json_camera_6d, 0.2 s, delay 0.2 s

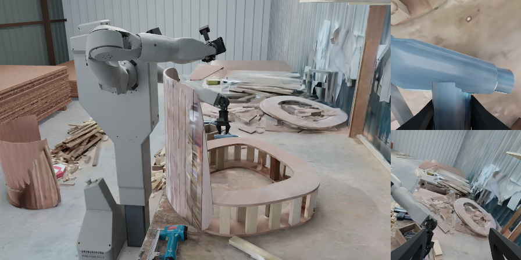R 92 -392 1620, 21 -34 92, 91 -28 -31, 64. L 175 35 2159, -2 100 -5, -96 -1 27, 35. Camera 881, 0 -94 -34
{"right": {"position": [0.092, -0.392, 1.620], "rotation": [-0.367, -0.896, -0.250, 0.906, -0.283, -0.314], "gripper": 0.064}, "left": {"position": [0.175, 0.035, 2.159], "rotation": [-0.271, -0.050, -0.961, -0.962, -0.006, 0.272], "gripper": 0.035}}

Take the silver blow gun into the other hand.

{"right": {"position": [0.088, -0.387, 1.623], "rotation": [-0.366, -0.899, -0.240, 0.910, -0.292, -0.293], "gripper": 0.065}, "left": {"position": [0.172, 0.081, 2.169], "rotation": [-0.260, -0.015, -0.966, -0.965, -0.016, 0.260], "gripper": 0.000}}
